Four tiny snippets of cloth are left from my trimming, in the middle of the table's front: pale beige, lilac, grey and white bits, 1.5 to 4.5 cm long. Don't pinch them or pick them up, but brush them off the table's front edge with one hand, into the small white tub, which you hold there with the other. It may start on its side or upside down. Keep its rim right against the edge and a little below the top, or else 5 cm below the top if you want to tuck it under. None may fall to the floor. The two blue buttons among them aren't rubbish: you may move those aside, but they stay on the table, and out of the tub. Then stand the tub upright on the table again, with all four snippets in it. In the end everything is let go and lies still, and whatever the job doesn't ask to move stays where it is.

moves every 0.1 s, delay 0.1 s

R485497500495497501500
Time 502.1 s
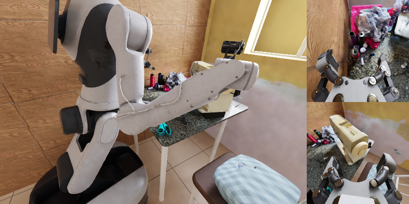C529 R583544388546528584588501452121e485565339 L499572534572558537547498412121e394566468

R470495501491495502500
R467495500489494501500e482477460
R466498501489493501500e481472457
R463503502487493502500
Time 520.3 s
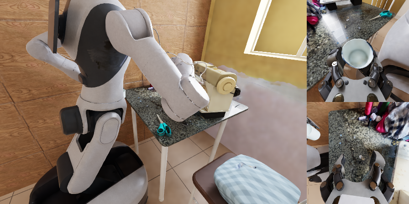C529 R515578455470565570592500540075e523546335 L445600458591534475473500404079e341522446

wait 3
R492508510495498500495 L499513499500501498500
R484516520489496500495 L500526499499502496500
R481514527489496501500 L501531500499503497500
R481513528490496501495 L502531501499503496500
R480514528489496501495 L501531501499502496500
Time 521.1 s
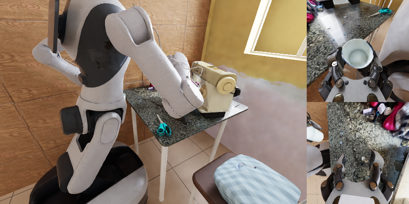C529 R511584460467573559590506542071e525551345 L445608457591531472471500404079e343528449

R481514527489496501500 L501531501499502497500
R481514528489496501494 L502531501499503496500
R480516528488496501495e509494552 L502532502499503496500
R480515527488496501500e511488551 L502531502499502497500
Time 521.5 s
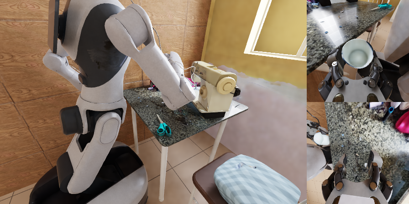C529 R502592471463583542588517545063e526555368 L444622456592524468467500406079e350540455

R485517525487495499495 L504531501499503496500
R484518524486495500495 L507531501498504496500
R484515522489496501500 L508527502499503497500
R490516515495498500500e504486526 L513514502500504497500
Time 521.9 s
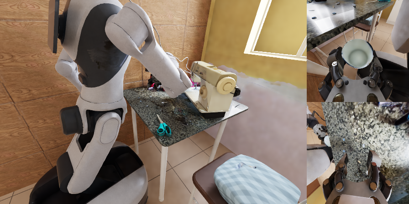C529 R496599481460589523585526546057e527552387 L445635457591518463463500407079e360551461

R495518507e509487511 L515505500499506498500
R503519501 L515500501499505498500
R502515501499500500500 L512500501500504499500
R500512502e504493505 L509501501500504499500
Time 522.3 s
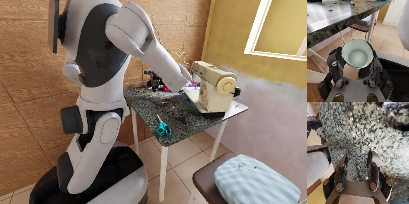C529 R493606484460589520584528546057e528548393 L450637456589515457456500410079e366556465

R498510501e506491504 L508501501500503499500
R503508500 L507500501
R503507500 L506500501500502500500
R501507501 L506500500
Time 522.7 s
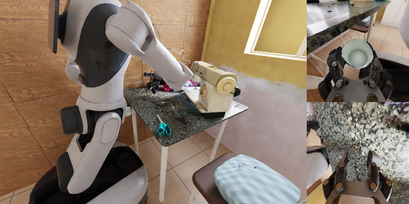C529 R493609484459589519584528546057e529547395 L452637456587515454453500412079e368557467

R499507502e503494505 L506500501500502499500
R499507501e504493505 L505500500e505502508
R503504500 L504500501
R502502500
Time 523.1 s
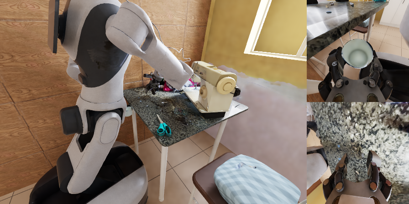C529 R492612485459589519584528547057e530545395 L454637456586514452451500413079e370558469

hold
L501500502
L501500502
hold
hold
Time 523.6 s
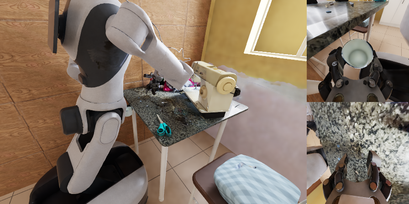C529 R492612485459589519584528547057e530545395 L454637456586514452451500413079e370558469

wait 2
R500502500
R500505501
R500505500
R498504500
R498503500e502496504
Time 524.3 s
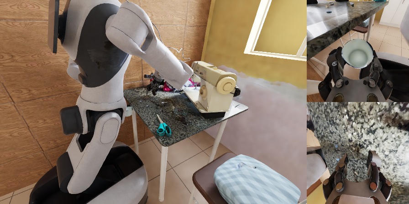C529 R493613485460589519584528546057e530545396 L454637456586514452451500413079e370558470

R498503500e502495504
R501502500
R500502500
R499502500
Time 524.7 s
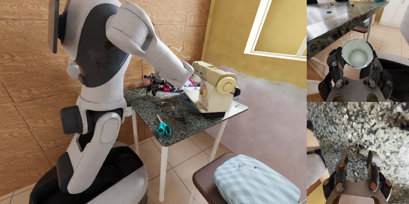C529 R493614485459589519584528546057e531544396 L454637456586514452451500413079e370558470

R499502500
R499503500
R499503500
R498503499
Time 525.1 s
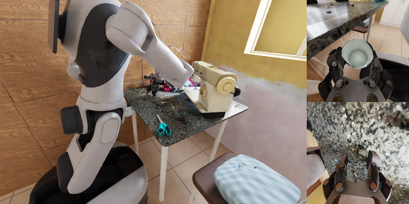C529 R493615485460589519584528546057e531544396 L454637456586514452451500413079e370558470

R500500500
hold
R500499500
hold
R497499499
R495499498499500500500
R487499493498499501500
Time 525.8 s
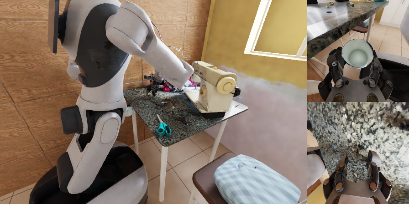C529 R493615485460589519584528546057e531544396 L454637456586514452451500413079e370558470

R480500489
R472500484499499503500
R469501481498499503500
R466501479498499503500
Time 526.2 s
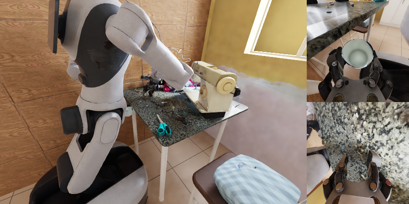C529 R486614482458589518583530546057e530546394 L454637456586514452451500413079e370558470

R465500479498499503500
R475500484
R475500485499499502500
R471500482498499502500
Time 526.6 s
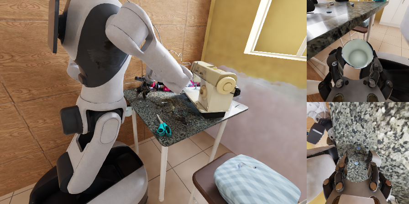C529 R474614475454588516582534546057e529549391 L454637456586514452451500413079e370558470

R474500484498499502500
R475500485499500502500
R471500483499500503500
R475500485499499503500
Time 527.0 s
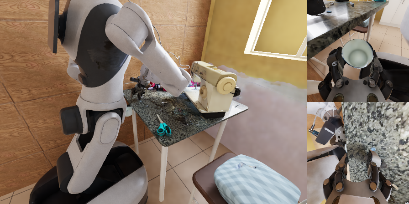C529 R463614468452587514581538545057e527552389 L454637456586514452451500413079e370558470

R479500488
R477500487499501502500
R476499486
R479500488
